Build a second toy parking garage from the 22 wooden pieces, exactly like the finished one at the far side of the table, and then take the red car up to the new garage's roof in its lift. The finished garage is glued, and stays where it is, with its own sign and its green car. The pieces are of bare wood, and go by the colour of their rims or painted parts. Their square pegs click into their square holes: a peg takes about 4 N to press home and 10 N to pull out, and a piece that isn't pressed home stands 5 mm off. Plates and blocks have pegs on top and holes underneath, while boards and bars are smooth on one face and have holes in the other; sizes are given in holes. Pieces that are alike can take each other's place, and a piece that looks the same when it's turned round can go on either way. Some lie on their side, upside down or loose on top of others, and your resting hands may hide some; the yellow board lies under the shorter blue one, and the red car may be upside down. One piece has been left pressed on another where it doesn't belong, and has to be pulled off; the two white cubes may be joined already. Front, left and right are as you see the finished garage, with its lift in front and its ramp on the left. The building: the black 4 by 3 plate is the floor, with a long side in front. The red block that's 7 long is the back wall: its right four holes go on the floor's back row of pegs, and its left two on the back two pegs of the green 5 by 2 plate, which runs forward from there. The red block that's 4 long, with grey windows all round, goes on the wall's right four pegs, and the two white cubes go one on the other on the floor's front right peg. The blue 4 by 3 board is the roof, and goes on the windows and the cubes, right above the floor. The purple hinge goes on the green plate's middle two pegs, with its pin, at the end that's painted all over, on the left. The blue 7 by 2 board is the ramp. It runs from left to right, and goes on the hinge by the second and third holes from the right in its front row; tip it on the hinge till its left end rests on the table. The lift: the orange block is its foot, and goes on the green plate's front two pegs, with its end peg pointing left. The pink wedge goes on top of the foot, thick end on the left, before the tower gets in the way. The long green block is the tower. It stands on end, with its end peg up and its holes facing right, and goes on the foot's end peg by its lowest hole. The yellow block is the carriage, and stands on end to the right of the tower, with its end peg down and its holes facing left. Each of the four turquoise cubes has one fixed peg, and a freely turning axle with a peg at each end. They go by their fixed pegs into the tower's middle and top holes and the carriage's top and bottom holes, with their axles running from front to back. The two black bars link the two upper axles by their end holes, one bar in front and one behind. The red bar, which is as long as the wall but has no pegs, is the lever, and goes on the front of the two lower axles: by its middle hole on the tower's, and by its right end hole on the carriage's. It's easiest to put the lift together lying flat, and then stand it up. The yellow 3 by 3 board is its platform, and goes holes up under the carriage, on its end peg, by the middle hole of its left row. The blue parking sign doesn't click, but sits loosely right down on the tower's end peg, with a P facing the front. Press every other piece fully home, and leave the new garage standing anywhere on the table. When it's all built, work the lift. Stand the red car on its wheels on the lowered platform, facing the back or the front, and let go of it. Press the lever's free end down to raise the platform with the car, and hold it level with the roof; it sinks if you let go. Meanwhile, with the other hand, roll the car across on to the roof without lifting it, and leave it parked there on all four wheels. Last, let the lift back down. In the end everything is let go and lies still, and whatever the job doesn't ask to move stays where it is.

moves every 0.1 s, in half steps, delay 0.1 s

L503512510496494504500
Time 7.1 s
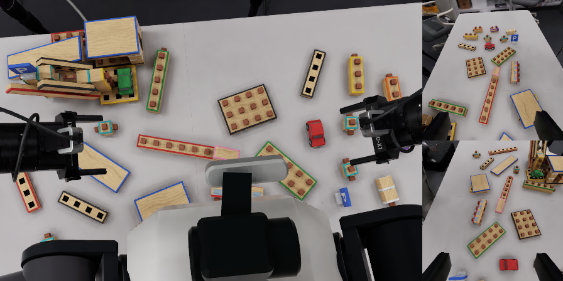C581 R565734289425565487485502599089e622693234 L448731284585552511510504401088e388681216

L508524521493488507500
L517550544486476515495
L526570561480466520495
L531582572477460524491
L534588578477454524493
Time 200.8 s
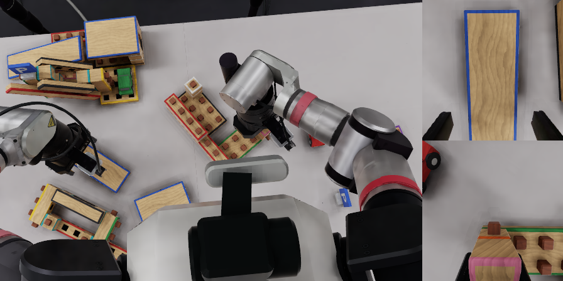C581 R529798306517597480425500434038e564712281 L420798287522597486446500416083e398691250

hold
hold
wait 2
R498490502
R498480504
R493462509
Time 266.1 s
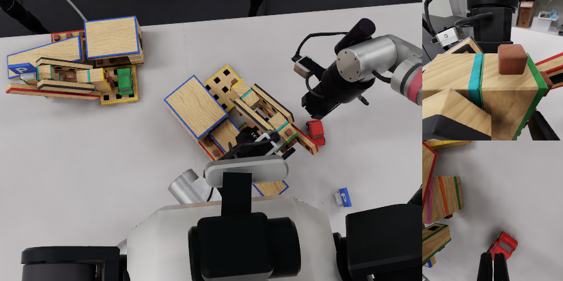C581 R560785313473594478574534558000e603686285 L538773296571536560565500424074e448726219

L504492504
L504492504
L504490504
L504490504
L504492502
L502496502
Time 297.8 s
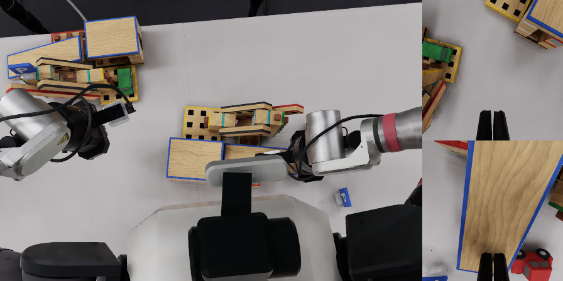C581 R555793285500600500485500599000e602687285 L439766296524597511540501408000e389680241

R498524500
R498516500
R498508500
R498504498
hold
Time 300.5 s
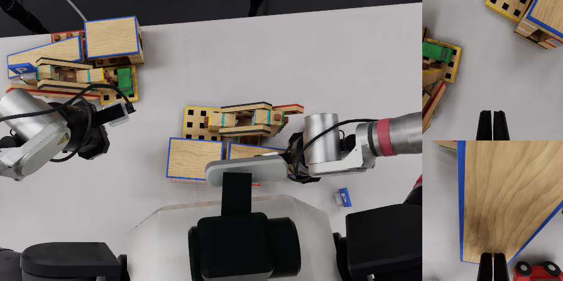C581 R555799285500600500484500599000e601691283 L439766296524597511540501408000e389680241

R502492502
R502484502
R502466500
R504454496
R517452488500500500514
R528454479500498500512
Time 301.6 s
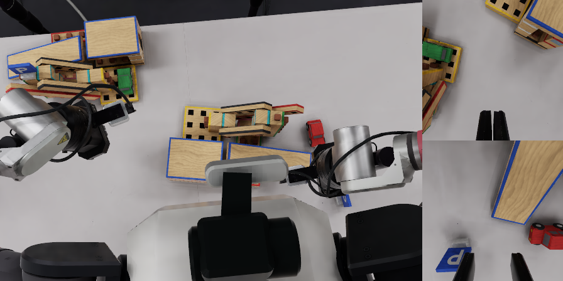C581 R567784275500600500482500598040e614679277 L439766296524597511540501408000e389680241

R549504455498500500518
R547510459498500500514
R547514459498498500506
R538512468
R529510477
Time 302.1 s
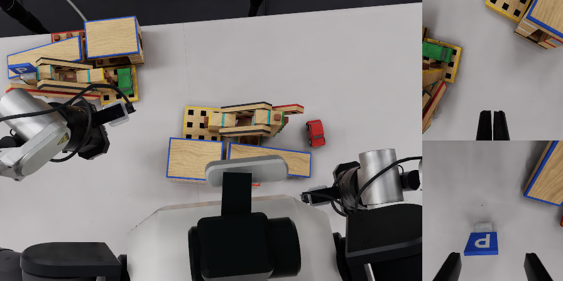C581 R578786266500600500481500598066e621676269 L439766296524597511540501408000e389680241

R513504489
R506502497
Re503504490
Re503504490
hold
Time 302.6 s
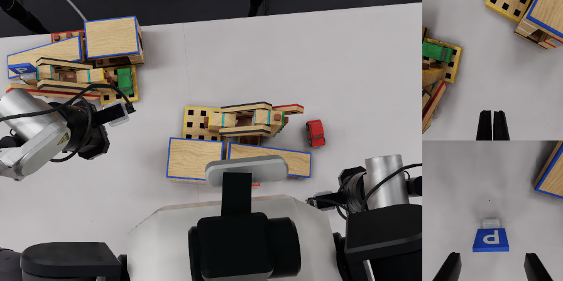C581 R581787263500600500481500598066e622675266 L439766296524597511540501408000e389680241

hold
hold
hold
hold
hold
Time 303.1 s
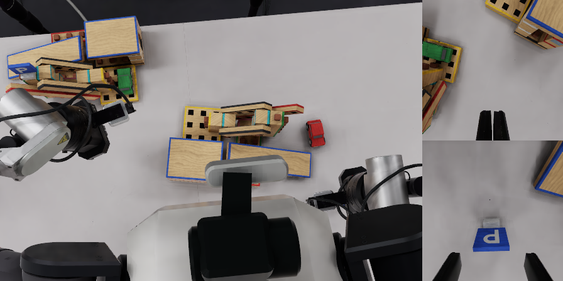C581 R581787263500600500481500598066e622676266 L439766296524597511540501408000e389680241

R500506498500496500500
R498512496502494500500
R495526493500492500500
R497536492500494500500
R496538496
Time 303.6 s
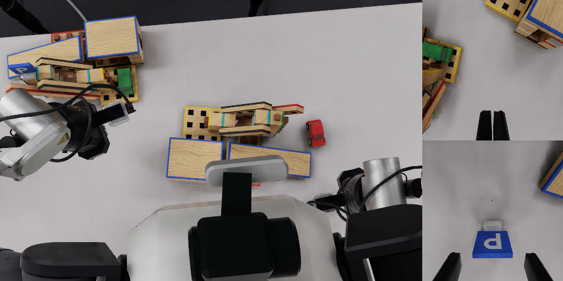C581 R581791263501600500477500597066e621678266 L439766296524597511540501408000e389680241

R498538496
R496530498
R496520498
R496510498498500500460
R498504498498500500460e503506490
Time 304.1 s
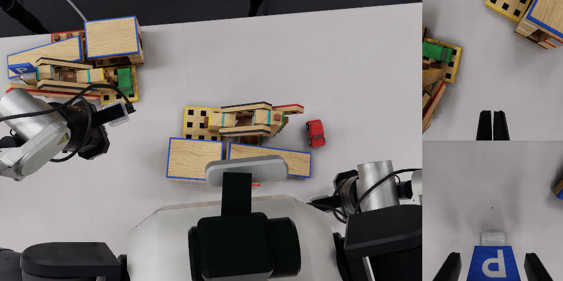C581 R581798262501600500476500597059e619684266 L439766296524597511540501408000e389680241

R498500500500498502460e503502490
R498500498500500500460
R498500500500500500460
R496500502500500502460
R496500500
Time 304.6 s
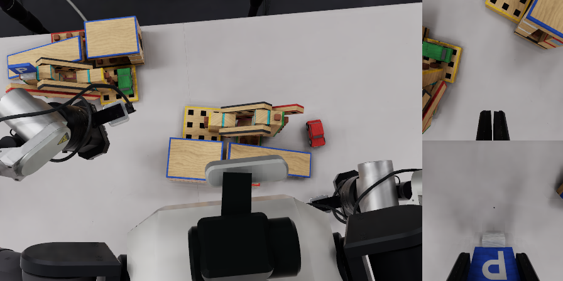C581 R581799262501600500476500597046e619684265 L439766296524597511540501408000e389680241

hold
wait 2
R500494500
R500486500
R495468506500496500490
R491452511500492500490
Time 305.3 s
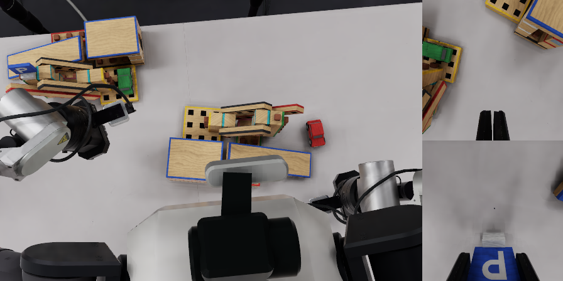C581 R581797262500600500476500597046e620684265 L439766296524597511540501408000e389680241

R476432522500482500490
R464418532500472500490
R449412547502462500490
R442412554500456500490e491468531
R433416561500450502490e482474538
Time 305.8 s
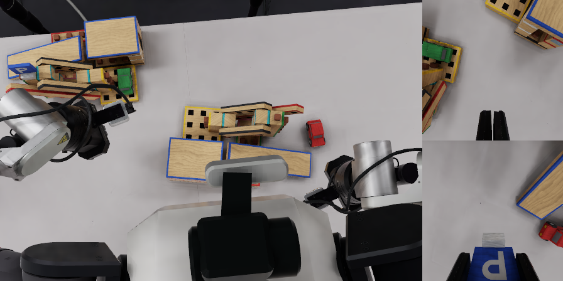C581 R574779269501600500456500590046e620673270 L439766296524597511540501408000e389680241

R430420567502450502490
R426422569502448500490
R424424568502446500490
R422426570502444502490
R424430572502444502490
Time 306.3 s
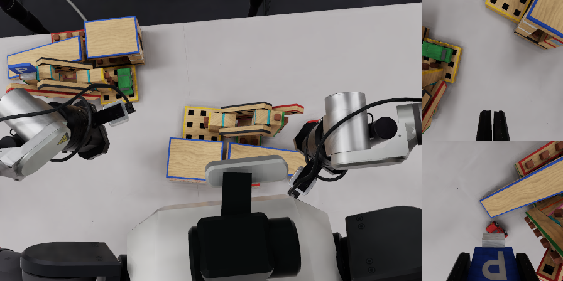C581 R554757287501600500416501554046e611666284 L439766296524597511540501408000e389680241

R426444571502444500490
R428458569502446500490
R444482552500460500490
R458498540500472500490
R480506518500486500490
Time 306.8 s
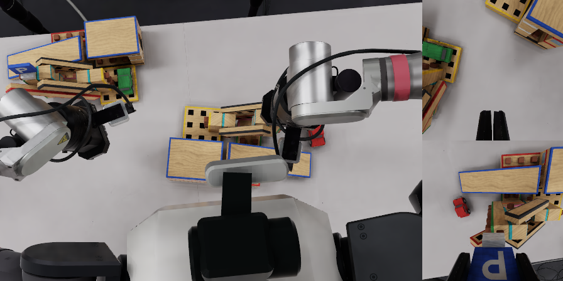C581 R537747303500600501401500510046e598663295 L439766296524597511540501408000e389680241

R493508505
R500506500
R500504498e496492504
Re496492504
hold
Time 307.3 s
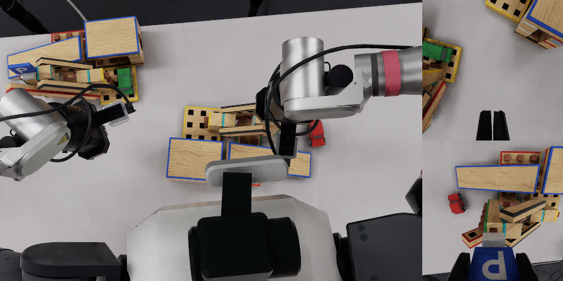C581 R535748304500600501400500506046e595663297 L439766296524597511540501408000e389680241

hold
hold
R500506500
R500512500
R500516498
R500516498
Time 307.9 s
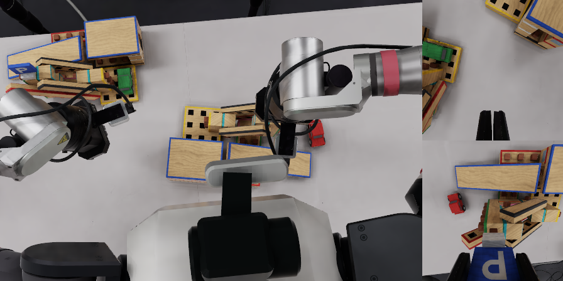C581 R535749304500600501400500507046e595664297 L439766296524597511540501408000e389680241

R500510500
R500506500e493492505
R498504498e493490505
R498502500
hold
